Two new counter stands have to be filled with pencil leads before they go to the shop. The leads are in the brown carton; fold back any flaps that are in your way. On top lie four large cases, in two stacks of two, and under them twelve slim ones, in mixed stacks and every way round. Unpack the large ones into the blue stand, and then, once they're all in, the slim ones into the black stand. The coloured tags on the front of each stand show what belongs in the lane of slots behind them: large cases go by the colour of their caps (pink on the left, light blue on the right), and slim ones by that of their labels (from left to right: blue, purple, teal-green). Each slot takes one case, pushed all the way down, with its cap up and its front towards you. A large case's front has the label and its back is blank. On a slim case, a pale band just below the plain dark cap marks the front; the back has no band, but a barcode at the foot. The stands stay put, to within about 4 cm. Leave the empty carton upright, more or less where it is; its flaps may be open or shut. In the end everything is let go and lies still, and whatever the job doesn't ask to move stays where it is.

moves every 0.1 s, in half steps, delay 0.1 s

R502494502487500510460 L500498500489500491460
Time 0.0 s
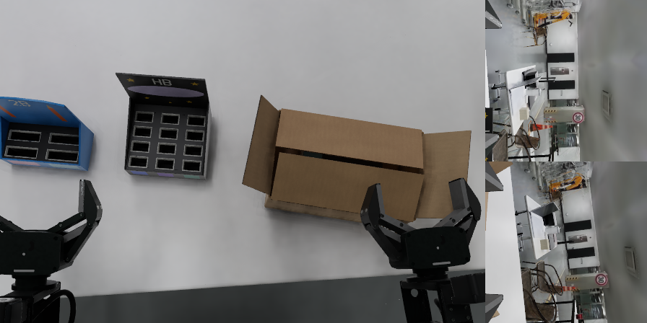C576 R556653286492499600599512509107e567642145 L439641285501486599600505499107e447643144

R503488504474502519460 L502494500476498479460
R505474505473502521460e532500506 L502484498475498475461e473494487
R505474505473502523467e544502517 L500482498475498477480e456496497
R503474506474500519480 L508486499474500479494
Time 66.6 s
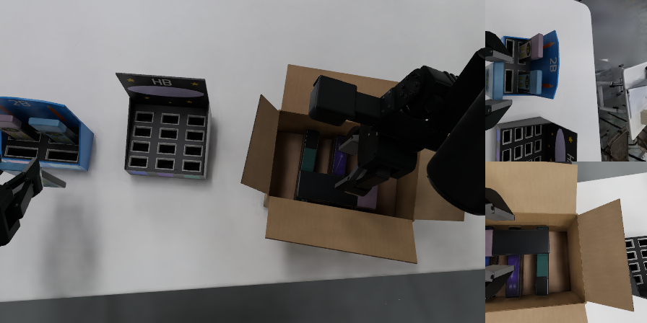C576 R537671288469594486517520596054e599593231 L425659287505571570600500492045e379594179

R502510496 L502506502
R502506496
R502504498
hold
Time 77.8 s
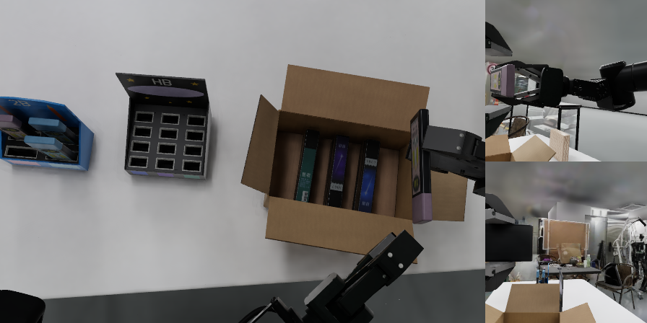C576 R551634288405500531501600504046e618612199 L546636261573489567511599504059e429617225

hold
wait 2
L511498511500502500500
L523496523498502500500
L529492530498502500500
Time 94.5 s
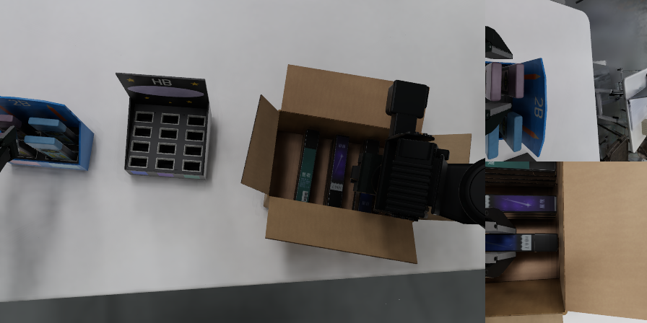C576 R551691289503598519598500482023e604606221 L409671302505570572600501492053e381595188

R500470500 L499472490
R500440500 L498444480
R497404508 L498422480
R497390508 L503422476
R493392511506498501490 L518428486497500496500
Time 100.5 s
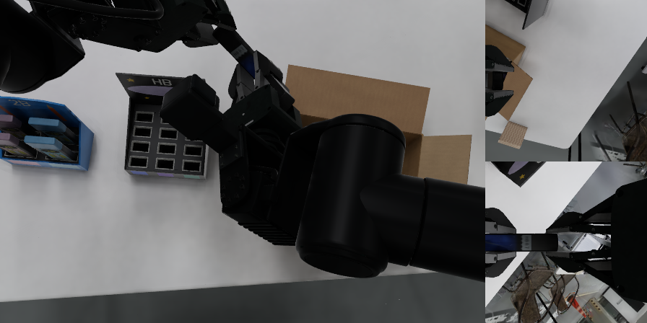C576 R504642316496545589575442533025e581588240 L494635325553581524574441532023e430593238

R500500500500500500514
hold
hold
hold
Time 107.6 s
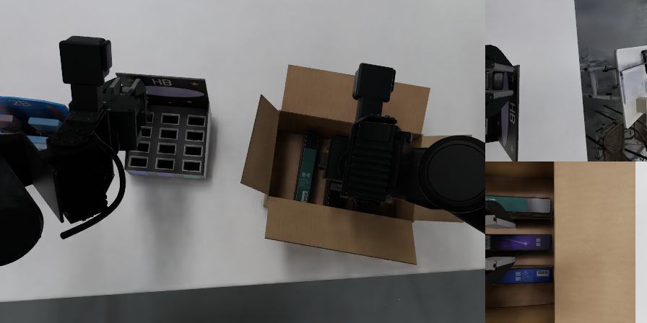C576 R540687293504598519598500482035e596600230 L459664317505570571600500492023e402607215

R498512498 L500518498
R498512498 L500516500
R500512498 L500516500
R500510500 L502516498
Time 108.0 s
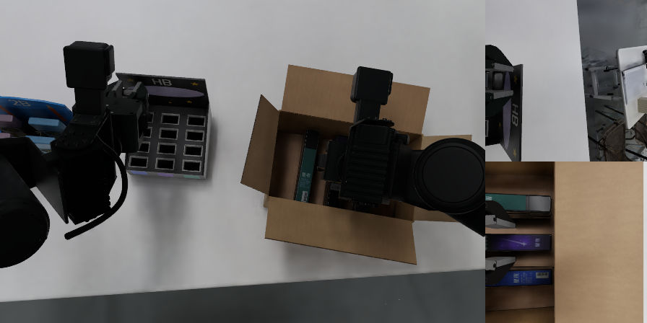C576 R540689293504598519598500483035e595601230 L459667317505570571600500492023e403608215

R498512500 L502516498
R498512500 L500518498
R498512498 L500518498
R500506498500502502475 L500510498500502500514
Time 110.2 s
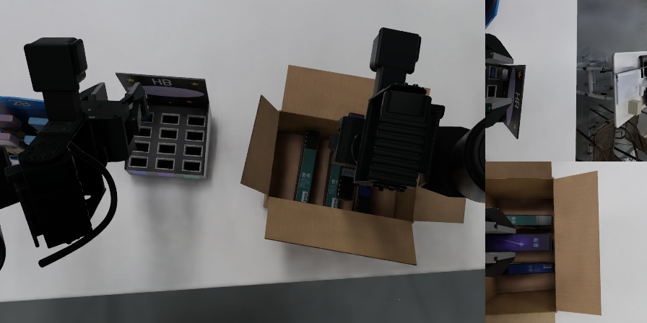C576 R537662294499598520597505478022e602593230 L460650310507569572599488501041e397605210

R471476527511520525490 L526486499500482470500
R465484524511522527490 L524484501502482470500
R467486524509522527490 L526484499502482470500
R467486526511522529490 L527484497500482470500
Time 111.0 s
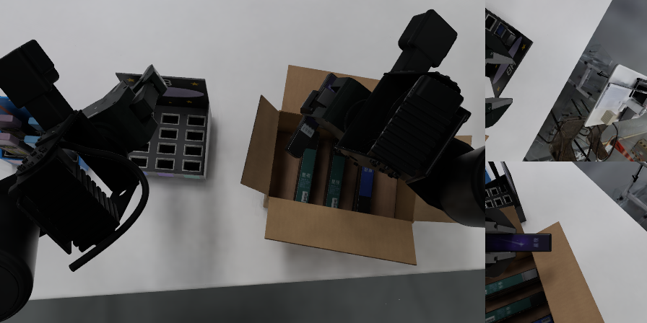C576 R523654306471587541574547452022e603599226 L469644311515563576581448527041e401615207

R463486524511522527490 L526484499500482468500
R463486524511522527490e481542490 L524484499500480468500
R463488524509522529490e477544489 L524484499500480470500
R461488524509522529490 L526484499500482470500
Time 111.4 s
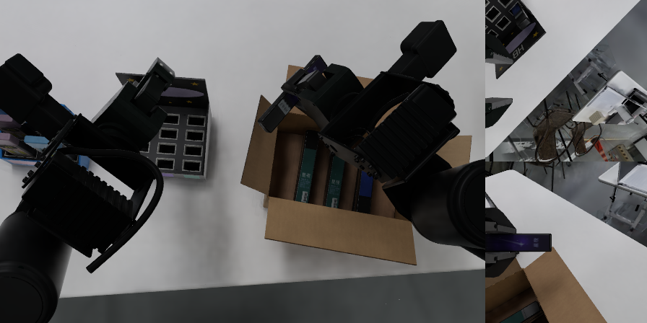C576 R516651312462576553554565446022e600606224 L473641311517559579563432538041e407621205

R463486526511522527490 L526482499502482470500
R461486526511522529490 L524482501502482470500
R463488524509522529490 L524484501500482470500
R465488526509522527490 L524482501502480470500
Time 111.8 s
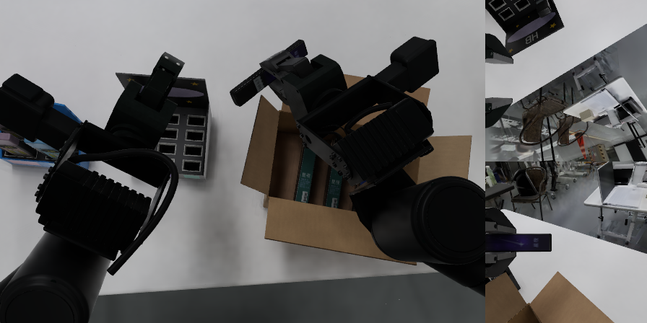C576 R508647318457562566529578445022e593613223 L478638312518555581541420545041e414627204

R469490524509520525490 L522484499501482472500
R473492521508518521490 L520488498499486476500
R480494518506514517490 L514486502500488480500
R487496509503508508490 L510490501501494488500
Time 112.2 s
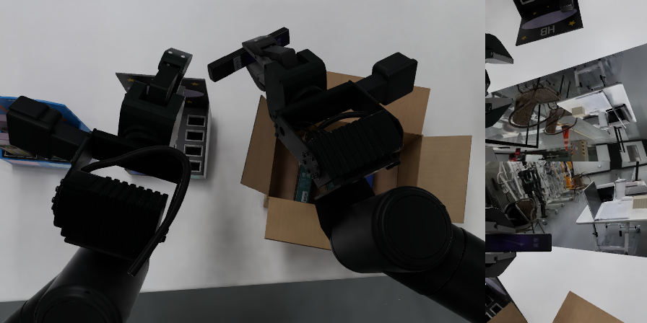C576 R502644323457551575509585447023e586619222 L481636312517552584521415548041e421632203

R493500507501506506490e481516494 L508492501501494492500
R491496511503508508490e479518491 L506492501501494490500
R489498511503508510490 L510494501499494490500
R491498509505508509490 L508494501499494490500
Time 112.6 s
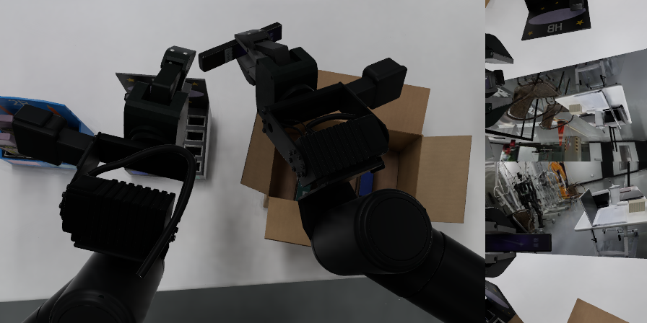C576 R500643324458547578501586448023e582622221 L483635312517551585514414549041e425634203

R493498509503508508490 L508492501501494490500
R489498509503506508490 L506492501501494490500
R493498507503504506490 L506494501501496492500
R500502504 L502496502
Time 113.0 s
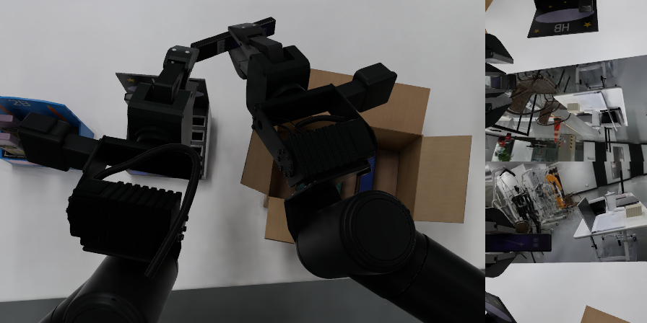C576 R498643326459543581494587451023e579623221 L484634312517549585507413549041e427635203

R502502502
hold
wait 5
L502508514
L505516529
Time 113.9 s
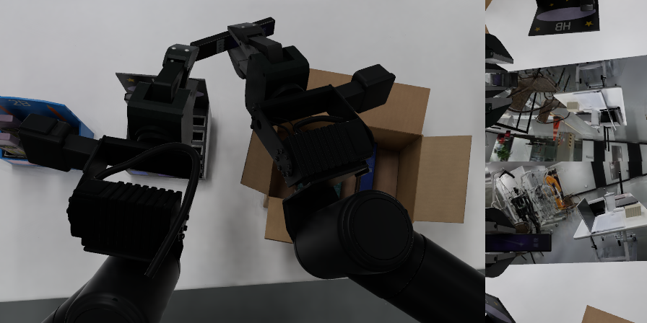C576 R499643326459543581494587451023e578624221 L484635313517549586506413549041e429635203

L506520537500498500500
L506518537
L504510521498498500468
L499502506500500500468
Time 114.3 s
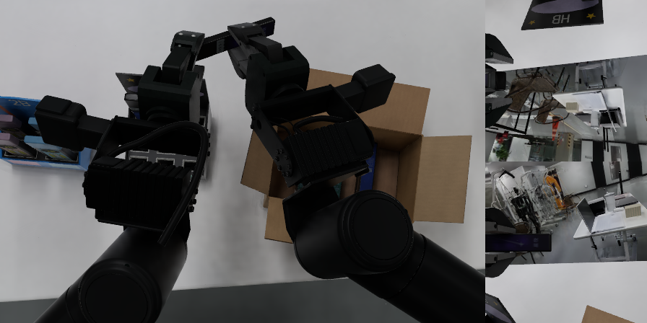C576 R499643326459543581494587451023e578624221 L485638319516549586505413549032e431635205

L500498502500500500478
L498500500500500502488
L498500500500500502488
L500498500500500500488
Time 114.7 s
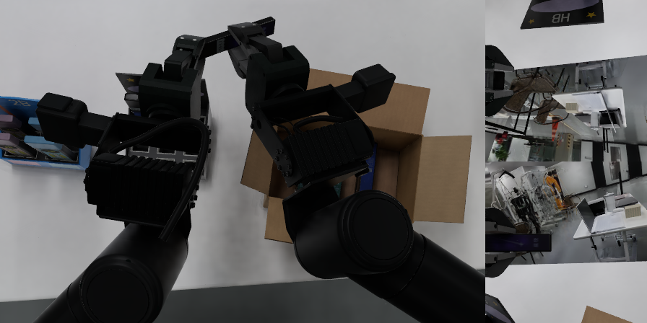C576 R499643326459543581494587451023e578624221 L485638319516549586505413549023e432634206

R500500500498500500518 L500500500
R500500500498500500518
R500500500500500500514
hold
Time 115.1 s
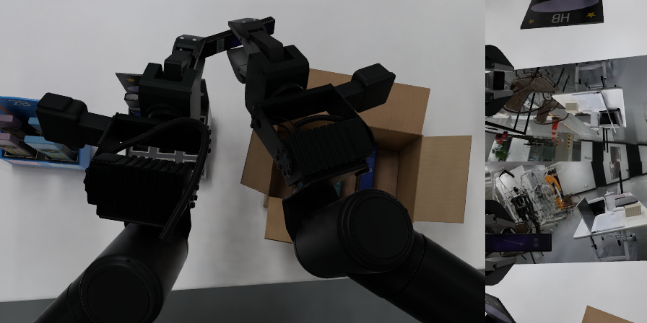C576 R499643326459543581494587451039e578624221 L485638320516549586505413549023e432634206

hold
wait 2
R513488475
R526476451
R529470441
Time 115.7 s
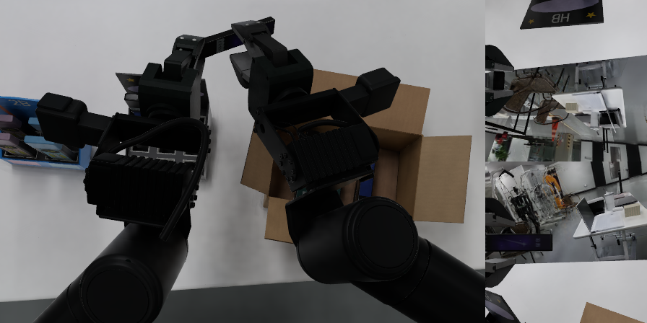C576 R501640322459543581494587450039e582623219 L485638320516549586505413549023e430634206

R523490456497490490495 L495496493500508514490e469484510
R519510472493482477495 L488494486499518528490e444474511
R520516482491480473500 L486488484500522532490
R518512484493478473500 L488488482500522530490
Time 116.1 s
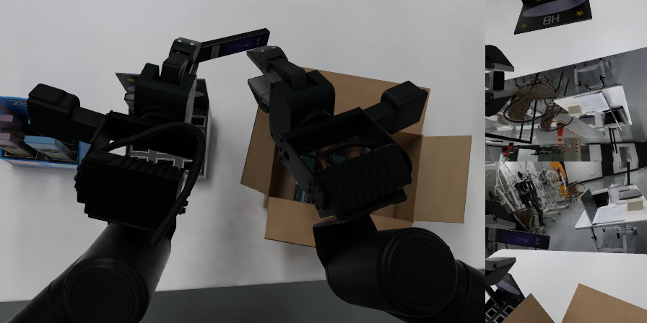C576 R506642314458553574510583446035e590621218 L483638317517552584524416548023e424630207

R518512484491478473500 L490490481500522532490
R520512484491478473500 L488490482500522532490
R520512484493478475500 L488490482500522532490
R522518486491478473500 L486490482498522532490
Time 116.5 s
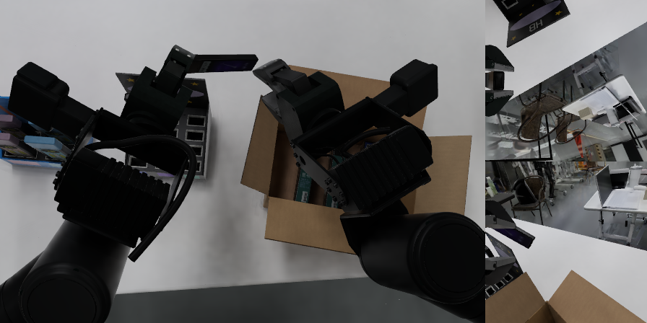C576 R509645310458566562534575444035e597614221 L480636314517557581550425543023e414624209

R522518486491478473500 L488492482498522532490
R522514486493478473500 L488490484500522532490
R524516485491480473500 L488494482500522530490
R522516484491480473500 L486496482500522530490
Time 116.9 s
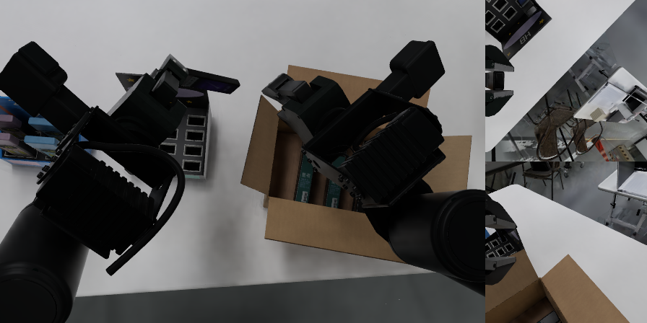C576 R513649306463578550557562446035e600608223 L478635310516561577572439533023e406616210

R522516486491478473500 L486500482498522532490
R522516486491478473500 L486500482498522532490
R524516489491480473500e497486512 L486498484500522532490
R522516486491480475500e493488511 L486498484500520532490
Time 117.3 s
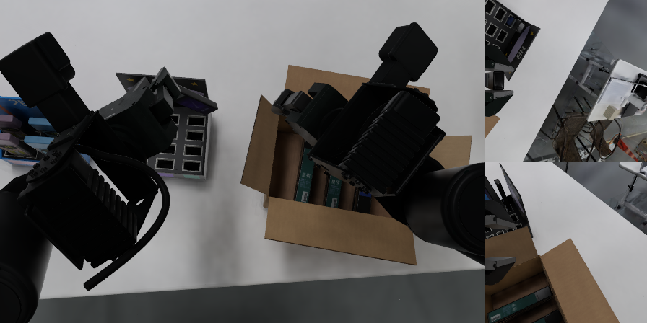C576 R518654302473588539577544453035e600603226 L474636306514566574589459520023e401610211

R518514486491478475500 L488498482500520532490
R520514486491478473500 L488500482500522532490
R520514486491478475500 L486500484500522532490
R520516484491478475500 L484498484500522532490
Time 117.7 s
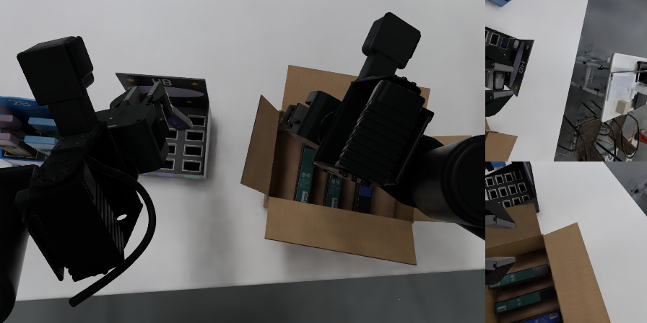C576 R522657298484595528590526464035e598599229 L472636302509569572598481505023e398604212

R520516484491478473500 L488506486499520528490
R518516484491478473500 L489516491499516526490
R515522490492482479500 L492544501500510516490
R511526493496488483500 L495562507501504508490
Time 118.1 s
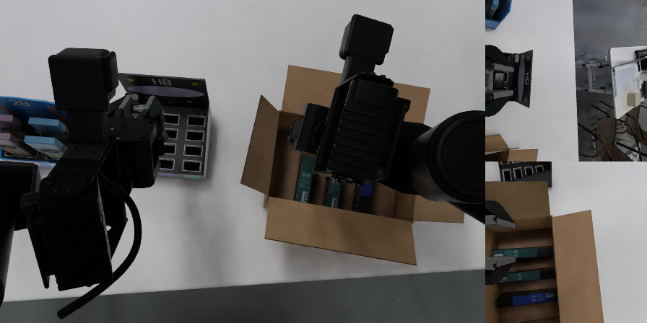C576 R525661295497598521597507478035e595596232 L469640301506570571600498494023e397601213

R511526493495490487500e488482513 L500568504
R505530495497494494500e491484511 L504558502
R506530503 L502546504
R502530500500498496500 L502538502
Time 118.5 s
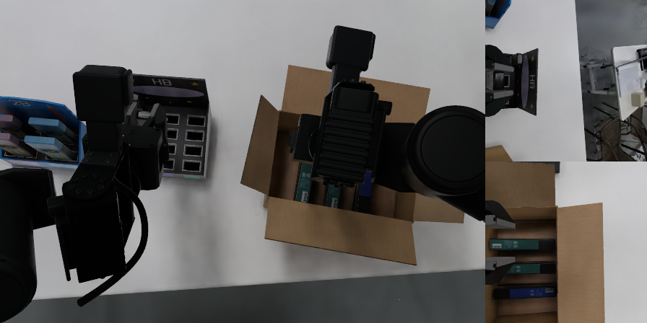C576 R527667294502598519598502482035e592595234 L469651302505570571600500493023e398604213

R502524498 L502532502
R500520498 L502526502
R502518498 L502520502
R500516498 L502518502
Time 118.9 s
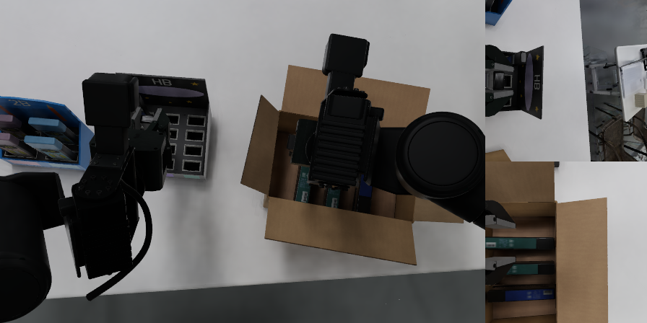C576 R527671294503598519598501482035e591596234 L469656303505570571600500493023e399606212

R500514498 L502518500
R500514498e496492503 L502518500
R500516498e495492505 L504516500
R502506502 L504512500
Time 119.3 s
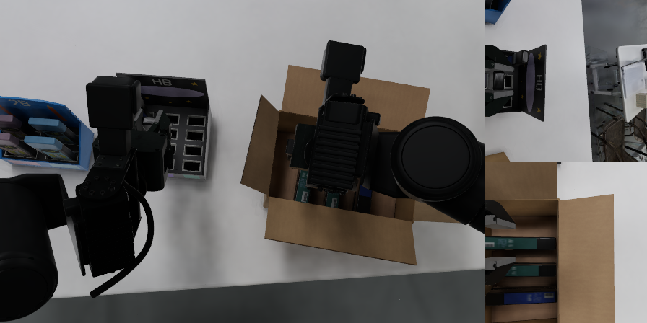C576 R527674294503598519598501482035e591596234 L469659303505570571600500493023e400607212

L502506500
hold
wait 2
R500504500 L501502506
R500510498 L503502510
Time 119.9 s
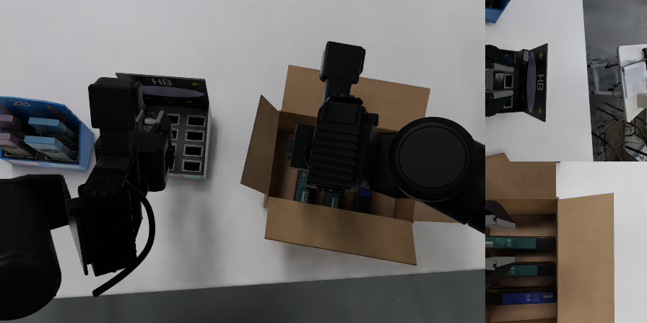C576 R527674294503598519598500482035e590595235 L469660304505571571600500493023e400608212

R500512498 L502500514
R500510498 L503500510
R500510498 L501500510
R500512496 L503500512
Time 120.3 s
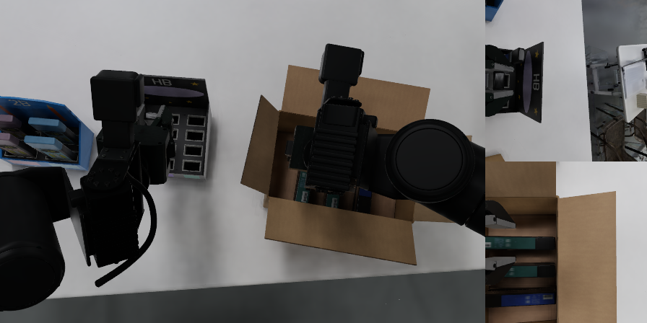C576 R527676294503598519598500482035e590596235 L469660306505571571600500493023e402608214

R500514496 L502500514
R500508498 L503500508
R500508498 L501500510500502500490
R500510498 L503500512
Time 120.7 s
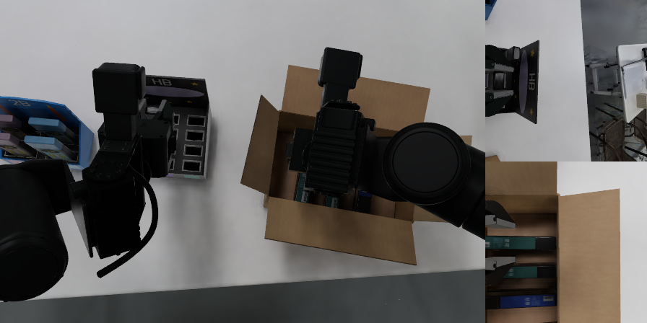C576 R527678294503598519598500482035e590597234 L470660308506571571600500493023e403608215

R500514496 L500500516
R500510498 L503500508
R500510498498502498500 L501500510
R500510498 L503500512
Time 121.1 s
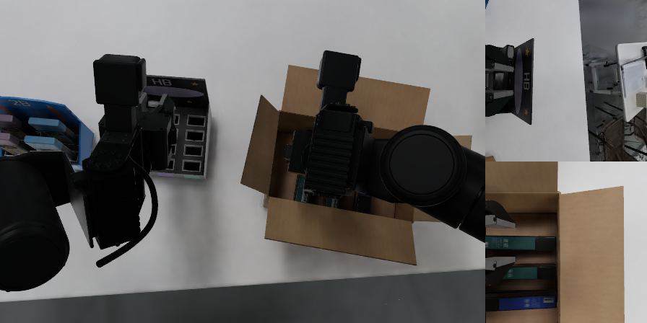C576 R527679294504598519598500482035e589597234 L470661310506571571600500492023e404607216

R501514494 L502500514
R500510496 L501500508
R500510498 L501500510
R500510498 L503500512
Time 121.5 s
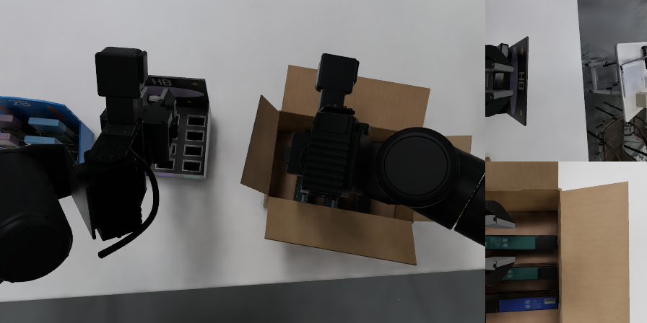C576 R526681293504598518598500481035e589598234 L470661313506571571600500493023e405607217

R500514496 L502500514
R500514496 L501506512
R500514496 L501508512
R500514498 L501508508
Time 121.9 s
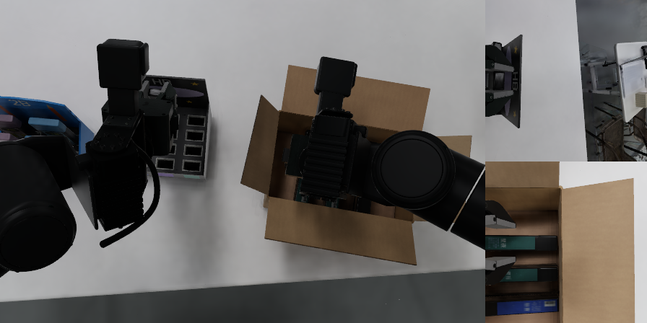C576 R527683293504598518598500481035e588599234 L470662315506571571600500492023e406608218

R500514498 L501510506
R500514498 L502512504
R500512498 L502514500
R500512498 L502516500
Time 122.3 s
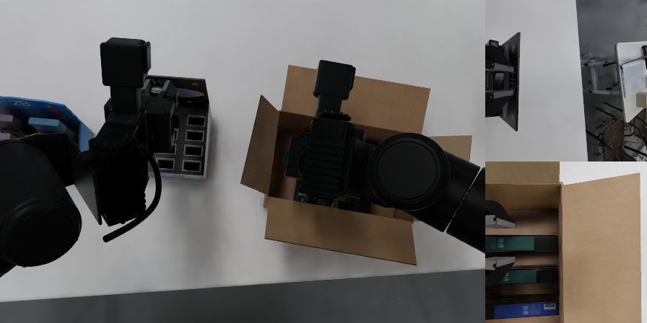C576 R526686293504598518598500481035e587600234 L470664316506570571600500492023e407608219

R500514498 L502516498
R502514496 L500516498
R502514496 L500516498
R500514498 L502516500
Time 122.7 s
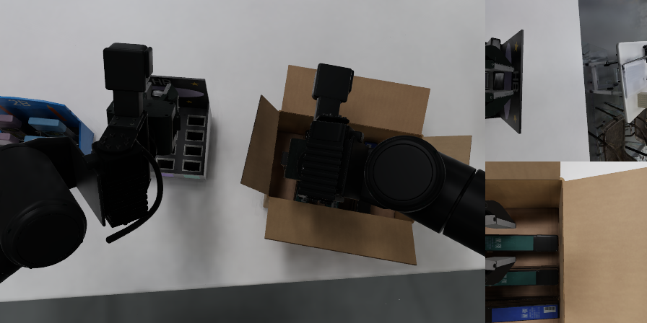C576 R527688293504598518598500481035e586601234 L470667316506570571600500492023e408609218

R500514498 L502516500
R500514498 L502516498
R500514498 L500518498
R500514496 L502518498
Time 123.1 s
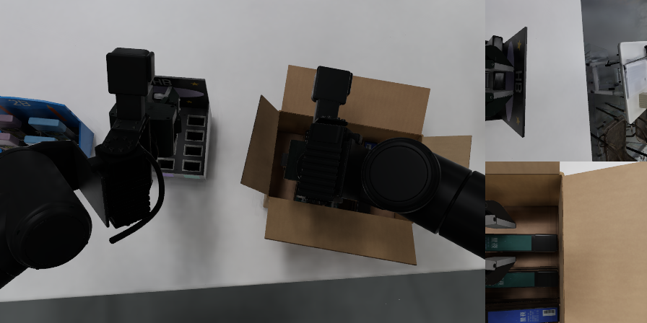C576 R526690293504598518598500481035e586601234 L470670316506570571600500492023e408610218

R500508496500500500475 L500510498500502498514
R500504498500500500475 L502504498500502498508
R500502498500500500484 L498500500500500500505
R500502498500500500488
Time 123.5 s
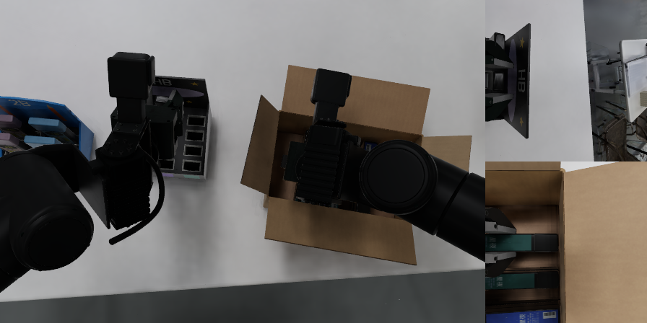C576 R526691293504598519598500481022e586601234 L470671316507570571600499492031e408610218

R500502498500500500488
R500502498500500500488
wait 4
R500470498 L499466490
R500438498 L499432478
R497400508 L497408477
R497384510 L499408472502504498500
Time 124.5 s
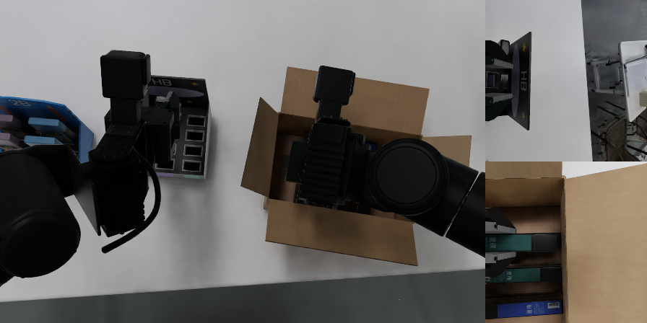C576 R527681291505598517598499481022e589598234 L470661311506571570600499492030e404607216

R495394509503498504490 L503430476499510492512
R493410507505496507490 L504450480500514486512
R496434503503494506490 L502468486499512488508
R486450496504486515490 L504476484498516484500
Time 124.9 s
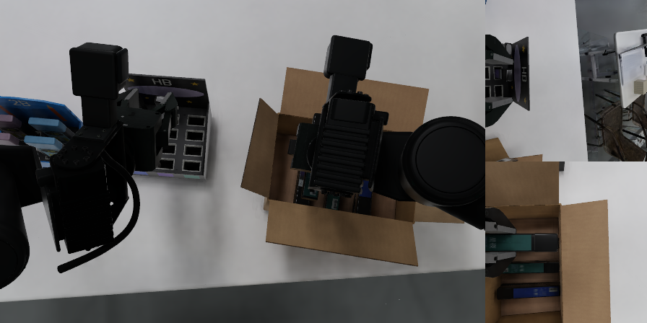C576 R526664292501598519599502483022e595592234 L471650307517571568598492484041e397602213

R479460487505480523490 L508476481497524477500
R478464483507476527490 L505474478495524477500
R478466481507474527490 L507474477495524477500
R478468481507476527490 L506472481497526477500
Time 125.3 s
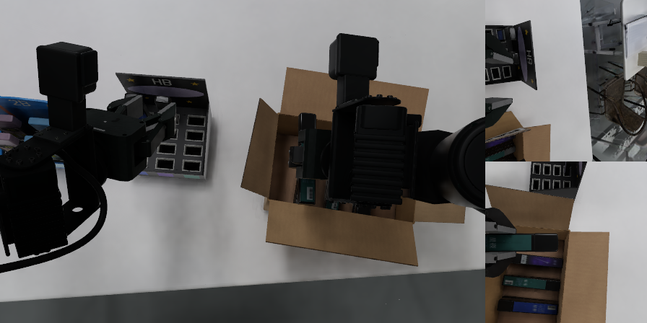C576 R521658288479596520598521501022e601590231 L474645301542568560590474466041e392598209

R478468481507476527490 L504474480497526477500
R478470479505474527490 L502474482497524477500
R478470479507474527490 L502476482497524477500
R478470481507476527490 L500476482497524477500
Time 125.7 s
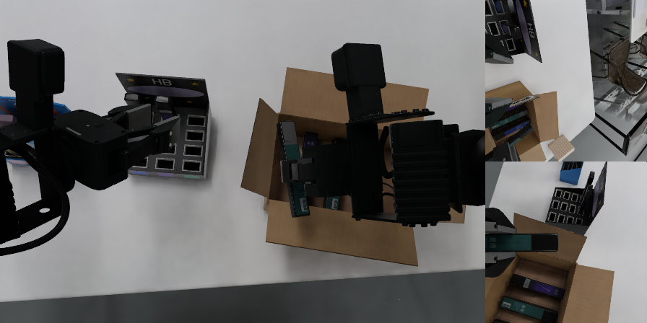C576 R516652283456588518589540520022e607589228 L477640296565560546575457450041e389595206

R478470479505476527490 L500476482495522477500
R478470479507474527490 L502476484495522477500
R478470479507474527490 L502476484497524477500
R478470479505476529490 L502476482497524477500
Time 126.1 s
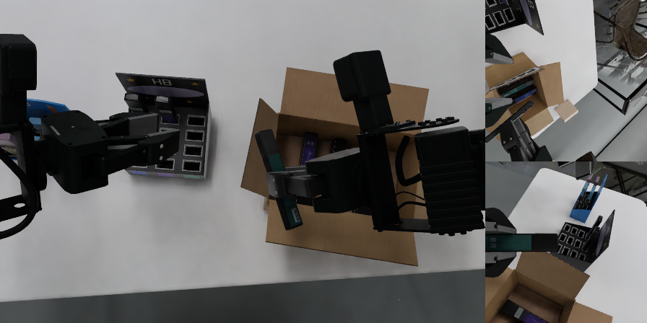C576 R510646278436576511573556538022e610589225 L478635291582548530556443439041e388594206

R478470479505476529490 L506476481495524477500
R480472482505476527490 L508478481495526477500
R480472482507476527490 L506480481495526477500
R480472482507476527490e497520496 L507480479495524477500
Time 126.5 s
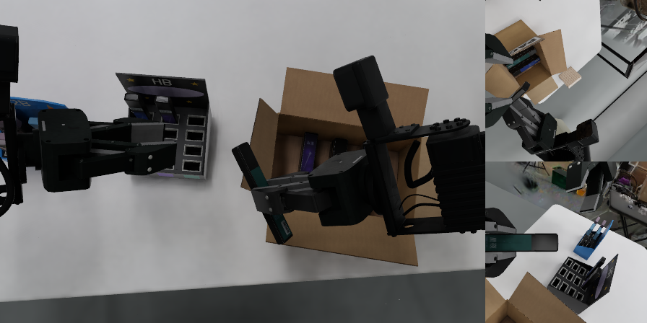C576 R505640273420560500551568553022e611591224 L480630285594533511532433433041e390594208

R479472477505474527490e492520499 L507480479495524477500
R474470479505476529490 L509480479495526477500
R476472479505476527490 L508480481495526477500
R476472481507476527490 L508478481495524477500
